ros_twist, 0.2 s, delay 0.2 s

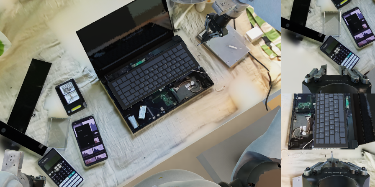R 446 -484 72, 4 36 -93, 100 -4 3, 2. L 334 224 139, 14 -11 -99, -64 -77 0, 31. Camera 101 11 1225, 25 -17 -95, -55 -83 0

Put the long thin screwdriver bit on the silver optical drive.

right_twist: {linear: {x: -0.020, y: -0.134, z: -0.014}, angular: {x: 0.00, y: 0.08, z: -0.20}}
right_gripper: {position: 0.000}
left_twist: {linear: {x: 0.000, y: 0.000, z: 0.000}, angular: {x: 0.00, y: 0.00, z: 0.00}}
left_gripper: {position: 0.032}
